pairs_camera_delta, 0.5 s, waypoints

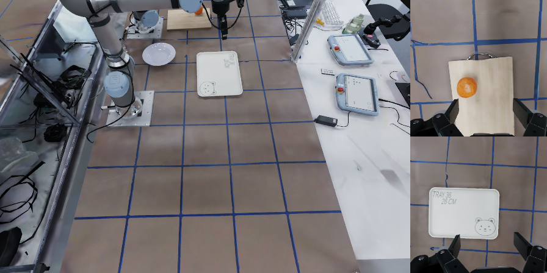R 85 -485 984, 15 44 88, 11 88 -46, 82. L -25 -1008 1420, 4 47 88, -2 88 -47, 82. Camera 1003, -2 -47 -88

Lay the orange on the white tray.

L: position x=-28 y=+10 z=+130 rotation rx=+0.0 ry=-1.0 rz=+0.5
